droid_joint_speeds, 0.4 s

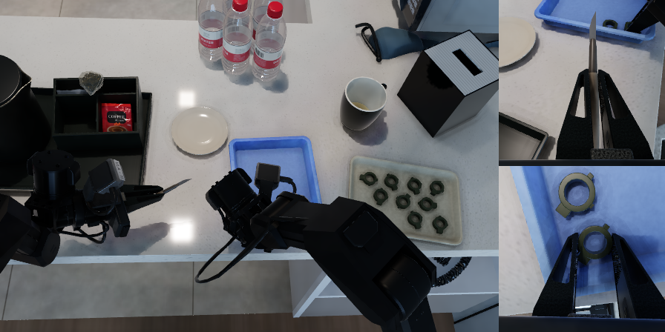R joints 41 127 -76 19 -23 48, 357 -90 15, 45 -7 -89, -18 -98 -1, 26. L joints -15 122 -41 -55 -51 23, 380 95 89, 33 -89 -30, -94 -34 0, 8. Camera 11 6 885, 47 -9 -88, -4 -100 8

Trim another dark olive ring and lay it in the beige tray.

[-0.20, -0.40, 0.20, -0.19, 0.50, -0.28, 1.00, 0.00, 0.00, 0.00, 0.00, 0.00, 0.00, 1.00]
